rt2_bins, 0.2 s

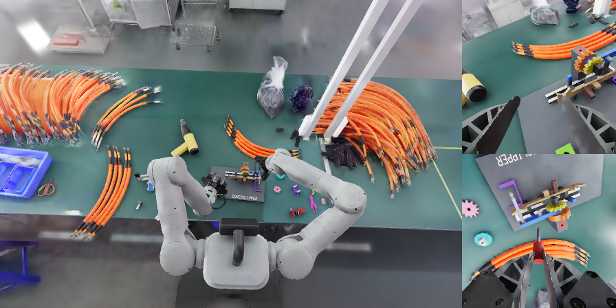R 479 -139 221, 37 16 -91, 35 89 30, 13. L 432 91 168, 79 -22 -57, -41 -88 -22, 58. Camera -104 26 1395, 48 0 -88, 3 -100 1

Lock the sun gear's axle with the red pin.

0 129 128 126 126 126 130 255 128 128 128 128 128 128 72
